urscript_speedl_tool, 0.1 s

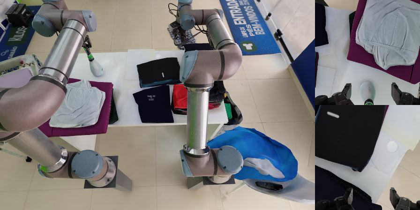R 133 852 966, -2 100 6, -53 -6 85, 70. L -420 697 708, 0 100 -1, -98 0 -21, 74. Camera 1011, -1 87 49, 100 1 0

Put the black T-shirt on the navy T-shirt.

speedl(in_tool([0.267, 0.080, 0.015, 0.04, 0.04, -1.00]), a=5) # right
rq_move(35) # right
speedl(in_tool([0.000, 0.000, 0.000, 0.00, 0.00, 0.00]), a=5) # left
rq_move(39) # left
